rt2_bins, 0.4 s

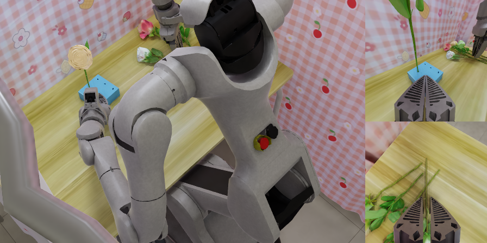R 412 -289 43, -17 -12 -98, -58 81 0, 21. L 458 58 57, 67 -53 -53, -62 -78 0, 0. Base. Camera -427 523 1356, 39 -39 -84, -70 -71 0

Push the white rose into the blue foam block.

0 129 129 126 128 128 128 209 128 128 128 128 128 128 255 128 128 128
